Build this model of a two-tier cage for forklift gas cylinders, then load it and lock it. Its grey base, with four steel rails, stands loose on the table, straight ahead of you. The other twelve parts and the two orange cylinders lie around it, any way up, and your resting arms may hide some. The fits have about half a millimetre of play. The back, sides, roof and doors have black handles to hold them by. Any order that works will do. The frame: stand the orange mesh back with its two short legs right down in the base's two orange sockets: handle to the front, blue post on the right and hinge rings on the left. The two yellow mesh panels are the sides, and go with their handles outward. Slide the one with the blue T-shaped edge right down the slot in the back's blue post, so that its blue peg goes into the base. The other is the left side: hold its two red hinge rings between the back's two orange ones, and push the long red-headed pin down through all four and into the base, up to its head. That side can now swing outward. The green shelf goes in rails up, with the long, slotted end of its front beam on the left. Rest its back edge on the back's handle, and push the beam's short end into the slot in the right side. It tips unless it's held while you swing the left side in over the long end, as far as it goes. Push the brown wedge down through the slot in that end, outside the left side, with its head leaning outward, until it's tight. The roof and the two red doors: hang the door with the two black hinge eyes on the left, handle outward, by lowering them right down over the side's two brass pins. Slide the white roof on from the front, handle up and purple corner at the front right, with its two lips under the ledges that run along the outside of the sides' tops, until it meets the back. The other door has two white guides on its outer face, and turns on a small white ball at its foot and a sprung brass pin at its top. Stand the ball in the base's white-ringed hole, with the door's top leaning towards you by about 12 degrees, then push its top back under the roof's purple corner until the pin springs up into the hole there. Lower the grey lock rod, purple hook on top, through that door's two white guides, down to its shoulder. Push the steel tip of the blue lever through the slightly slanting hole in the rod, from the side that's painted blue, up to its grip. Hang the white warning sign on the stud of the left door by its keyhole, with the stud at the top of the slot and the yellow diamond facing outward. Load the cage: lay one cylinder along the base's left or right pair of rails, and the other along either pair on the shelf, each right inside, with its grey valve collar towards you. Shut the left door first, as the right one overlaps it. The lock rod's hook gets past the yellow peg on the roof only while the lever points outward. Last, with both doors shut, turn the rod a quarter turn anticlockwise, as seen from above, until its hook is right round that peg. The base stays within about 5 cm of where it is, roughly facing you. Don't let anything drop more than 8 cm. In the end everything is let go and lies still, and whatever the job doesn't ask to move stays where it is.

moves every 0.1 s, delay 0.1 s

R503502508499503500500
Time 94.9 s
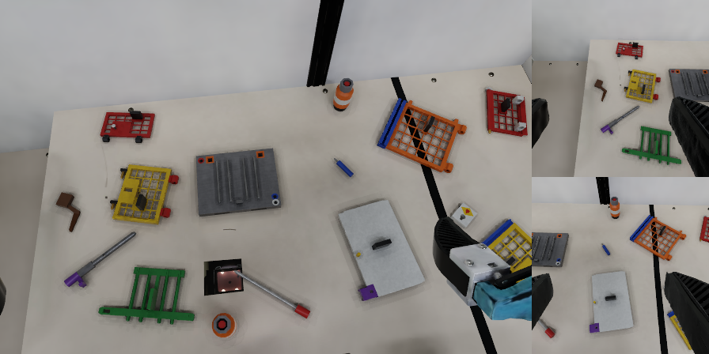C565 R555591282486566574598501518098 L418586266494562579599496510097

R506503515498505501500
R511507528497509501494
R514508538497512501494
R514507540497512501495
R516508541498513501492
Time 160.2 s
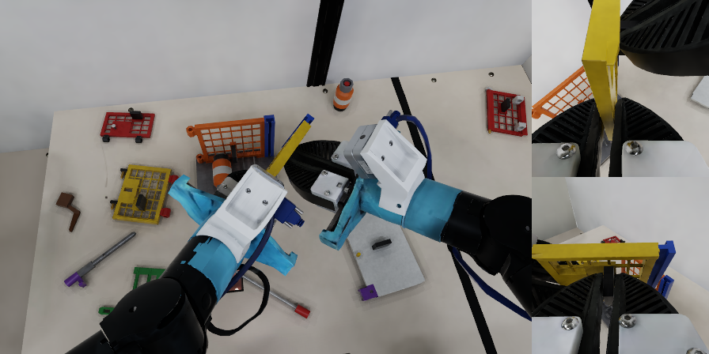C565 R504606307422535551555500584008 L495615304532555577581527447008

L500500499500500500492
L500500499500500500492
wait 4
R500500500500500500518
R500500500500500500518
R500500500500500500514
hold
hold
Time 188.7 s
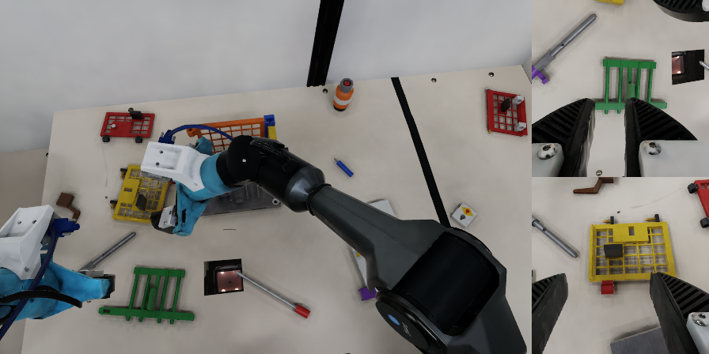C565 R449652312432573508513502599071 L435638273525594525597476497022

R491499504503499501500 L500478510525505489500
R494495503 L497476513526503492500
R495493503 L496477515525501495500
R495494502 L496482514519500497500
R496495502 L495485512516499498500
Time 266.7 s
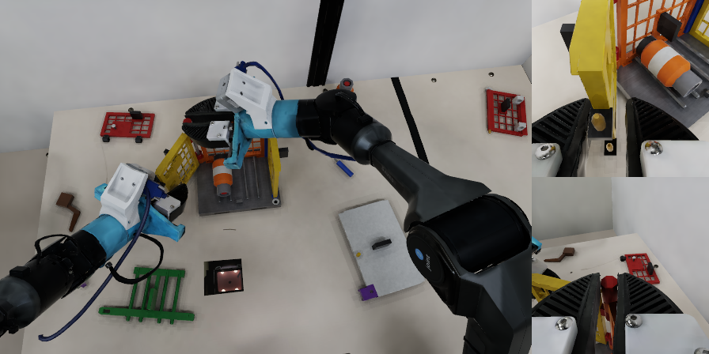C565 R462632338406531516516499599013 L454656321539558572588500452024

R499495499501500501490
R499495500501500501514
R499496499501500501512
R499496499501500501510
R499490498
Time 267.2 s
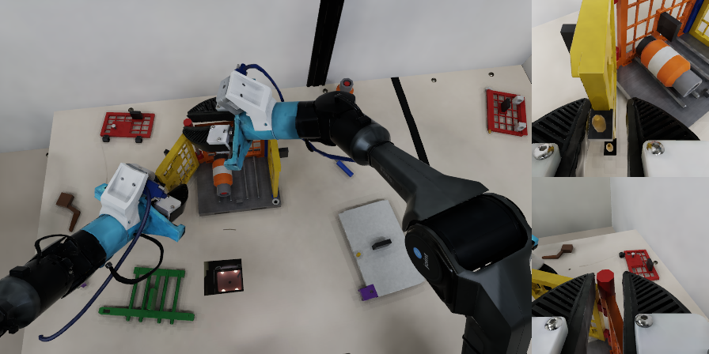C565 R463635338407533516517500598022 L454656321539558572588500452025

R498485498501499502500
R498484497501499503500
R498485498501499503500
R498486497502499502500
R498487498
R498488498
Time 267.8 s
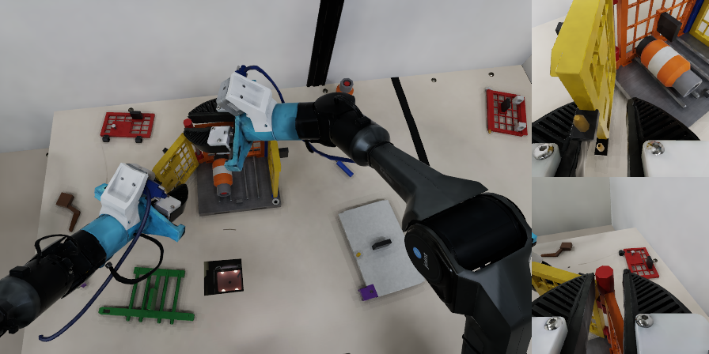C565 R463633338407532516517499599022 L454656321539558572588500452025

R498493499
R499497500
hold
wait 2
R505496500 L497497496
R510493500 L494494492
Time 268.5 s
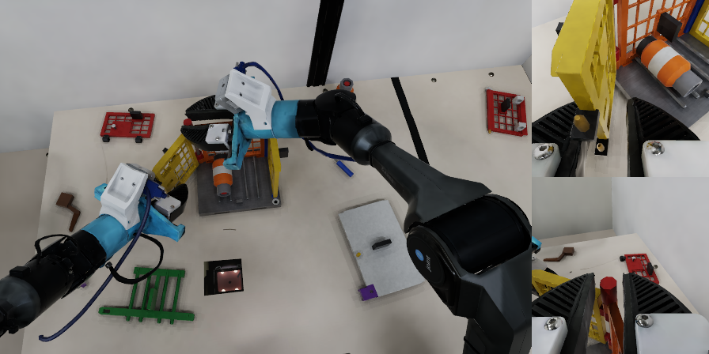C565 R462631338406531516516498599022 L454656321539558572588500452025

R512481492498499499514 L488488484
R515473485497498498514 L484485476
R512482487497498497509 L487490480
R507483482496497495531 L484492483500497502500
R503484477495496494530 L479492484500494503500
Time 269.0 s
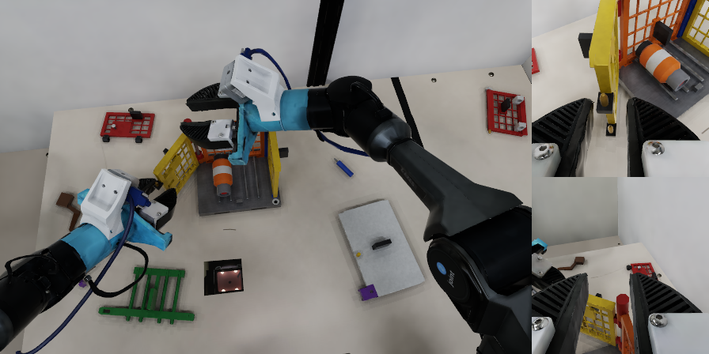C565 R465621333406531513514500599040 L451649315539556573588501452025

R501478472495496493518 L473491483501492504500
R501482480497497495500 L478495488500494503500
R497491477497497493519 L473496488501492504500
R495499475495497490519 L466495487501489506500
R494503472494497489512 L461494486502487507500
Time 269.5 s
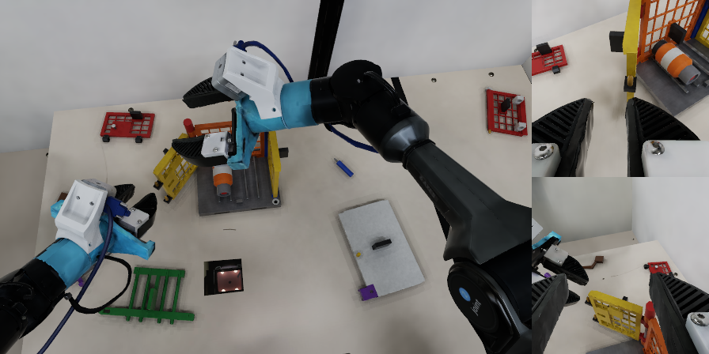C565 R465613324408538507509505599074 L442645311530555578592505460025

R491512470494497488505 L458495486501485507495
R489522470494498487500 L457496485500485507495
R488531471494498485500 L456497483500484507500
R493526482496500489500 L469500487499489505500
R495527483497500489500 L470502489498490504500
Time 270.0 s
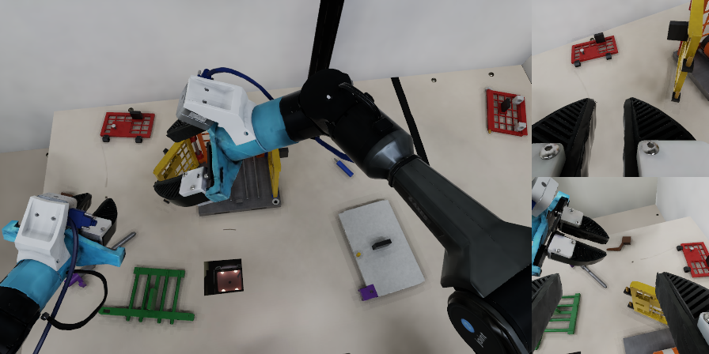C565 R459618310415553496504513599081 L426640306510554584597515479021

R494529481498500488500 L467501489497488503500
R493533477498501486500 L461501488497486505500
R494527482498501488500 L470502489497489504500
R495527481499501488500 L470503488496489504500
R495528478500501487500 L468502486495488503500
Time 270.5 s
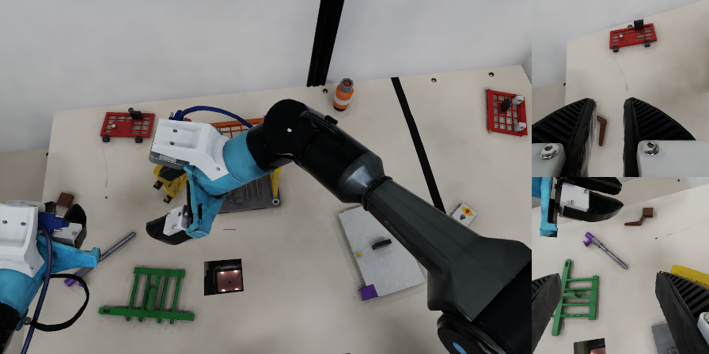C565 R456627299424565491504518598081 L414640303494556583598520494021

R496532476501501485500 L463502484494486503500
R497526482501501488500 L472501488495489502500
R498525481503501489500 L474500486495490501500
R498526478504501488500 L474500483494489500500
R498530476505501486500 L471501478493487500500
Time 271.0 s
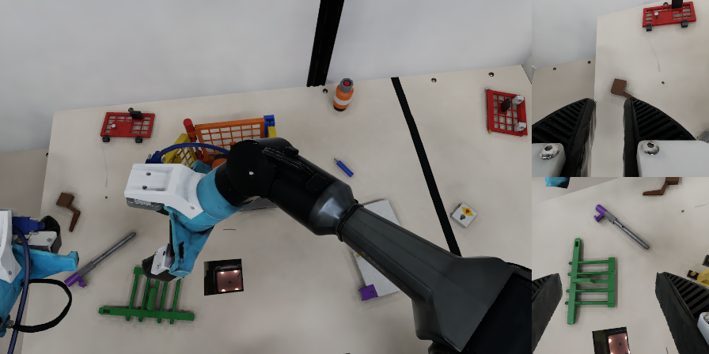C565 R454637287438578490505517598081 L402641296479562575597522509021

R498523481504501489500 L478501483494490500500
R499522480506501489500 L482502480494491497500
R498524477508500489500 L484502476492491495500
R498525477509501489500 L486503473491492494500
R498521478509500490500 L495503470491493489500
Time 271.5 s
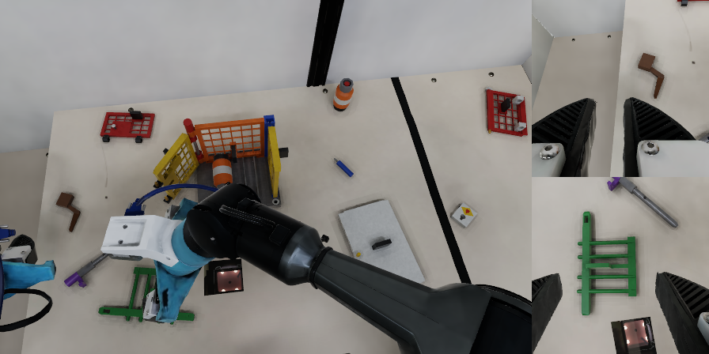C565 R453646275451587493506511599081 L395642288472570566596520519021

R498517483508500492500 L503502468491495486500
R499511494506501496500 L518497472493500483500
R499508502505501499500 L529492478496505481500
R500506505503501500500 L536485487501509481500
R500504507503500500500 L540479494505512483500
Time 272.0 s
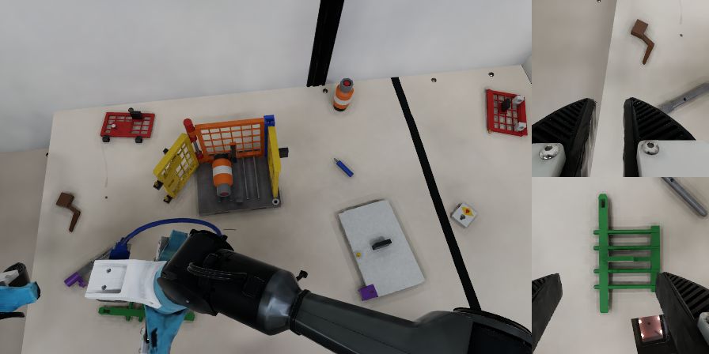C565 R453650267459591498506505600081 L399641277487580558598500522021

R499504507503500500500 L531482498505510488500
R499504507503500500500 L529479501507511491500
R499503506 L527476502508510492500
R500503503 L525476503509510493500
R500504501 L522477503509509494500
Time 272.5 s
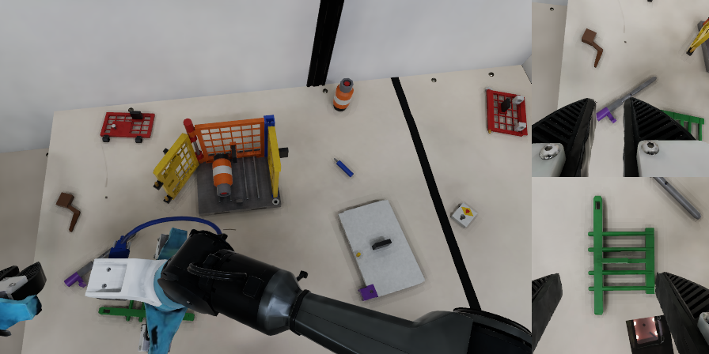C565 R452650269458591500506502600081 L412632277508575566598483507021

R501503500 L518480502508508495500
R500502500 L515483502507507496500
L513485502506506497500
L511487501505505498500
L509490501503504499500
